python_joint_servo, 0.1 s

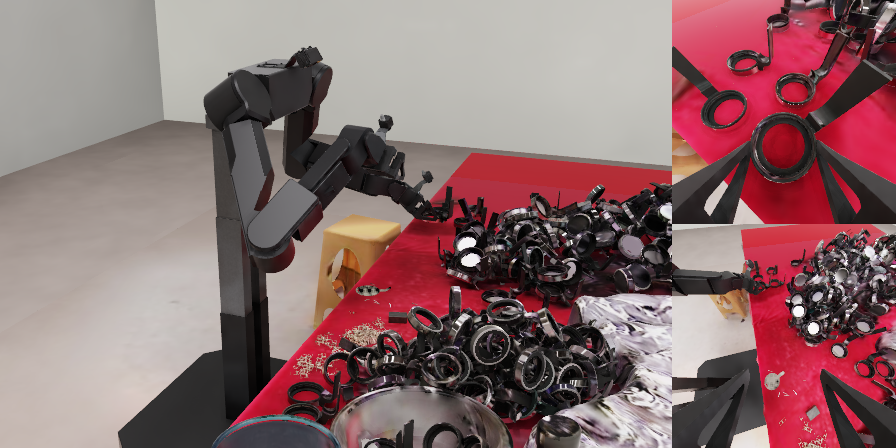R joints -35 34 35 -127 -68 12 77, 433 -45 327, 20 74 -65, 97 -25 1, 80. L joints -21 -32 4 99 39 35 -25, 415 495 43, 65 45 -61, 56 -83 -2, 72. Torso joints 60. Base. Camera 949 -1728 835, -34 88 -34, 93 36 0
right.servo_j([-0.614, 0.587, 0.608, -2.216, -1.178, 0.205, 1.338])
right.gripper.move(0.080)
left.servo_j([-0.360, -0.560, 0.068, 1.721, 0.674, 0.611, -0.432])
left.gripper.move(0.072)
torso.move(0.060)
base.move(0.000, 0.000, 0.000)

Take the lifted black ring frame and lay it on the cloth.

left.servo_j([-0.352, -0.552, 0.060, 1.679, 0.682, 0.596, -0.421])
left.gripper.move(0.031)
